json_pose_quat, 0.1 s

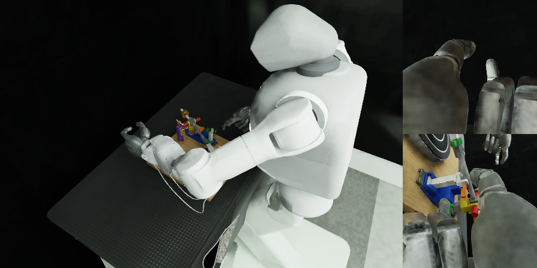R 323 -101 108, 23 96 -15, -44 24 86, 48, tips -48 -68 200, -44 -124 198, -21 -77 97, -3 -80 91, 17 -87 79. L 623 187 197, 61 -78 -15, 63 59 -50, 27, tips -44 83 195, -42 115 194, -20 80 101, 0 82 92, 19 85 84. Camera -75 837 1086, 35 -61 -71, -86 -51 1
{"right": {"position": [0.323, -0.101, 0.108], "rotation": [0.238, -0.101, 0.751, 0.608], "gripper": 0.048, "thumb": [-0.048, -0.068, 0.200], "index": [-0.044, -0.124, 0.198], "middle": [-0.021, -0.077, 0.097], "ring": [-0.003, -0.080, 0.091], "little": [0.017, -0.087, 0.079]}, "left": {"position": [0.623, 0.187, 0.197], "rotation": [0.490, 0.141, 0.744, -0.432], "gripper": 0.027, "thumb": [-0.044, 0.083, 0.195], "index": [-0.042, 0.115, 0.194], "middle": [-0.020, 0.080, 0.101], "ring": [0.000, 0.082, 0.092], "little": [0.019, 0.085, 0.084]}}

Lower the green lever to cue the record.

{"right": {"position": [0.337, -0.117, 0.079], "rotation": [0.289, 0.007, 0.752, 0.593], "gripper": 0.050, "index": [-0.043, -0.124, 0.198]}, "left": {"gripper": 0.030}}
